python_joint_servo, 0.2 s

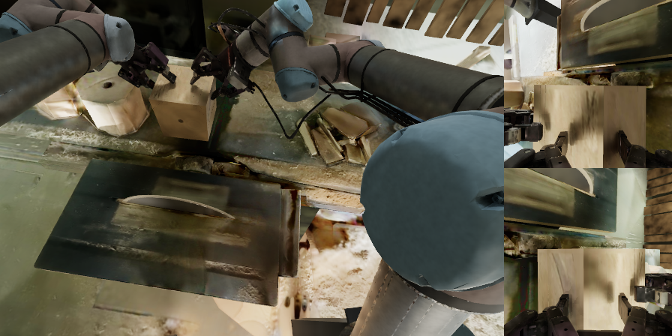R joints 98 -65 93 -135 -51 28, 631 46 220, 15 65 -75, 17 73 66, 63. L joints 76 -60 80 -110 -131 -1, 654 148 215, -15 -64 -75, 15 73 -66, 62. Camera 89 4 746, 48 -10 -87, -10 -99 6
right.servo_j([1.718, -1.136, 1.625, -2.359, -0.899, 0.495])
right.gripper.move(0.063)
left.servo_j([1.331, -1.042, 1.399, -1.928, -2.287, -0.012])
left.gripper.move(0.062)

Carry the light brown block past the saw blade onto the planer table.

right.servo_j([1.675, -1.038, 1.612, -2.419, -0.875, 0.436])
right.gripper.move(0.062)
left.servo_j([1.296, -0.923, 1.349, -2.028, -2.301, -0.048])
